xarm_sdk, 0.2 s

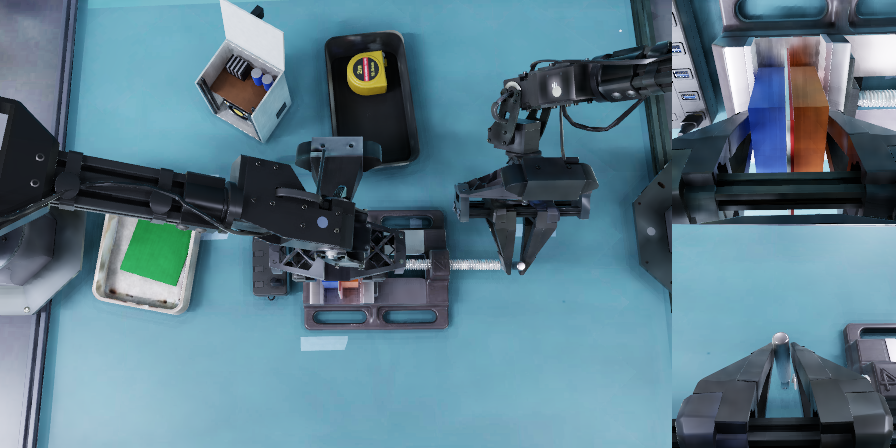R -43 -195 84, -86 -1 -51, -1 100 0, 10. L -42 21 68, 0 0 -100, -2 -100 0, 44. Camera -152 4 806, 22 3 -98, 0 -100 -3
right.set_servo_cartesian([-43.3, -195.2, 84.0, 179.5, -59.1, -178.9])
right.set_gripper_position(121)
left.set_servo_cartesian([-41.7, 20.5, 68.4, 179.8, 0.2, -1.0])
left.set_gripper_position(538)

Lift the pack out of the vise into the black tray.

right.set_servo_cartesian([-48.1, -194.4, 84.6, 180.6, -50.5, -181.0])
right.set_gripper_position(0)
left.set_servo_cartesian([-41.6, 20.7, 68.5, 179.9, 0.2, -1.0])
left.set_gripper_position(21)
